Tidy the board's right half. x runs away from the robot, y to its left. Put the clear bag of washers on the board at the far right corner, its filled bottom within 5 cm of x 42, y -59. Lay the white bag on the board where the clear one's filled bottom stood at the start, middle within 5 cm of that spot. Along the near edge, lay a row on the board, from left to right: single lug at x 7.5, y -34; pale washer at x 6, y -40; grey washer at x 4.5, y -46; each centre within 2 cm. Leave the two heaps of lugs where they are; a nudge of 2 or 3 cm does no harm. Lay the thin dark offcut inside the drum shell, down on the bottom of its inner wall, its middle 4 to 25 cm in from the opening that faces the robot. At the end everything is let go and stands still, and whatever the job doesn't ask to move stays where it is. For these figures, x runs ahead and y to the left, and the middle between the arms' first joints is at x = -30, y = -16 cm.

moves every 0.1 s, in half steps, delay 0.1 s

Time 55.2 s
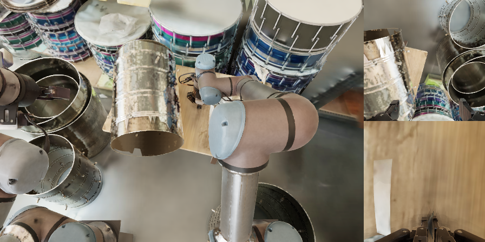C561 R523736402500600500401500516009 L407632344501587549400501500087

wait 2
R500482500
R500462500
R506430483504498500491
R510402465506494501491
R524404416518484500491
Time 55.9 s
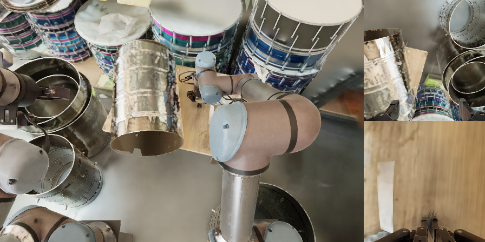C561 R523732402500600500401500516009 L407632344501587549400501500087

R538416372530476502491
R548436337538468503491
R555452313544464501491
R559462300546462502491
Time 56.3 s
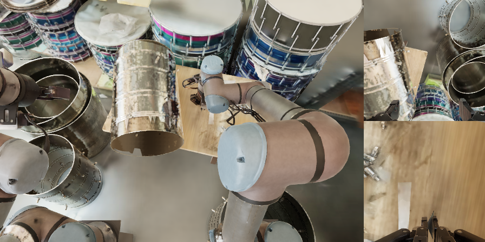C561 R526721389499599511400498507009 L407632344501587549400501500087

R560468294548462502491
R552472289550460502491
R542476286552460502491
R508480287554462503491
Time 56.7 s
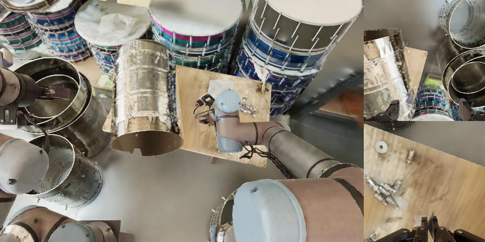C561 R533717365494595529400497491009 L407632344501587549400501500087

R477484290554464505491
R426492312550474506491
R388498331545482508491
R348504362539490507491
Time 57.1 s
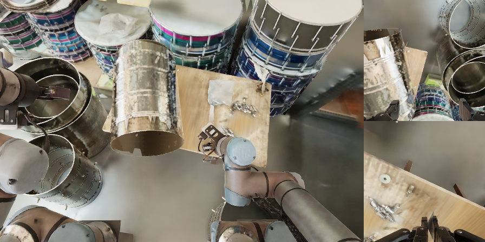C561 R531714340487587548403499476009 L407632344501587549400501500087

R325506384537496509491
R307510412531500508491
R295512431529504510491
R287516462525510509491
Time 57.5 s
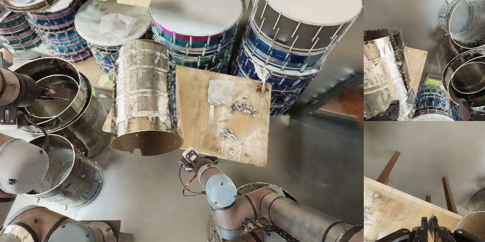C561 R512715326484578561404501473009 L407632344501587549400501500087

R282520485519516506491
R290526517515520506491
R299530544514522504491
R335538579510516503491
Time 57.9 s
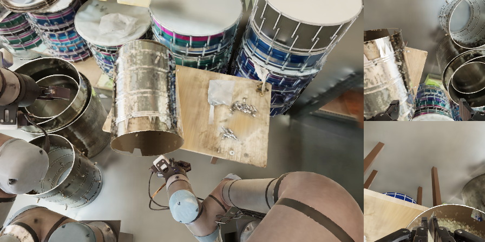C561 R487717324485572568402500478009 L407632344501587549400501500087

R368542605506512501491
R406546629504506500491
R434548645
R456550642
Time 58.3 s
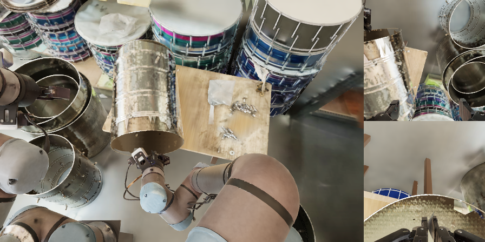C561 R469721335488569571401500484009 L407632344501587549400501500087

R470550629
R479550604
R488550581
R493538554500500500517
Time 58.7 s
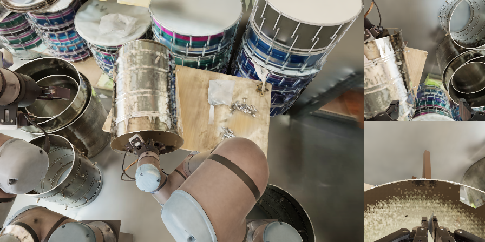C561 R465727351489569571401500484009 L407632344501587549400501500087

R496528532500500500518
R498518518500500500518
R499512508500500500517
R500508504500500500512
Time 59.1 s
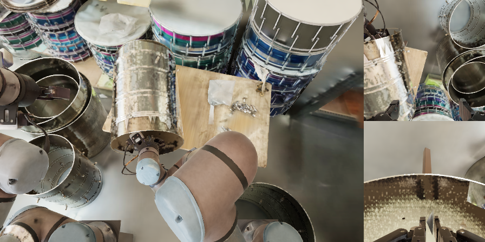C561 R464730356489569571401500484021 L407632344501587549400501500087

R500506502
hold
hold
hold
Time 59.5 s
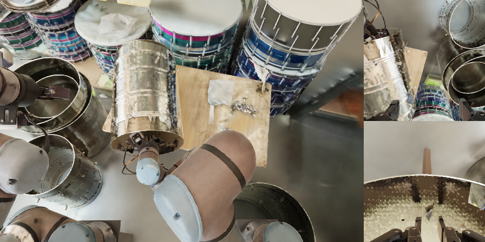C561 R464731356489569571401500484026 L407632344501587549400501500087

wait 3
R501488488500500500507
R503478478500500500507
R506460450500500500516
R509446429500500500516
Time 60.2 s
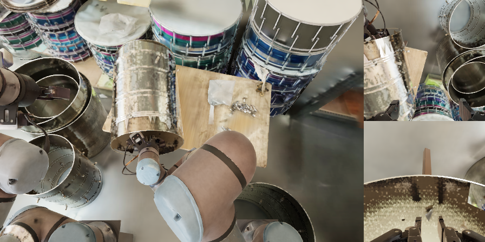C561 R464730355489569571401500484029 L407632344501587549400501500087

R512436399500500500517
R515430375500500500515
R516432371500500500512
R516436373500500500509
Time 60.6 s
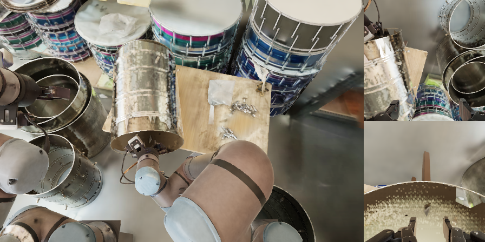C561 R465723345488569571401500484044 L407632344501587549400501500087

R513450395500500500507
R510460415500500500505
R507474442
R504484464
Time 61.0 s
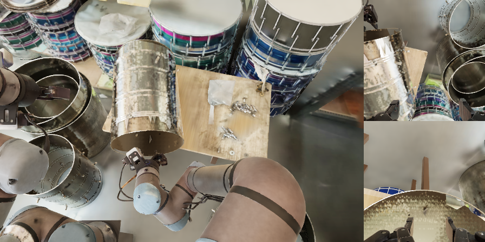C561 R466717331488569571401500484051 L407632344501587549400501500087

R504490480
R503494490
R502498496
hold
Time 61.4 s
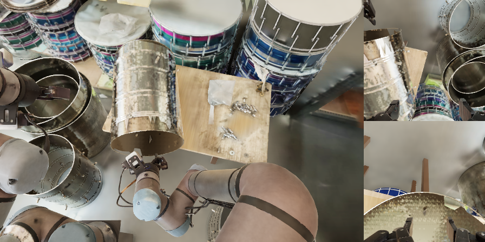C561 R467715328488569571401500484053 L407632344501587549400501500087

hold
hold
hold
hold
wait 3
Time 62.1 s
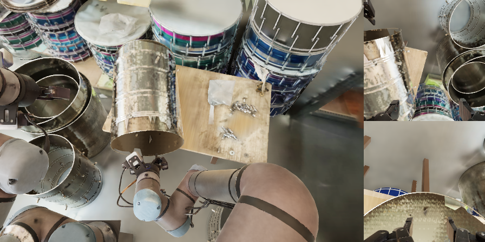C561 R467715328489569571401500484053 L407632344501587549400501500087

hold
hold
hold
hold
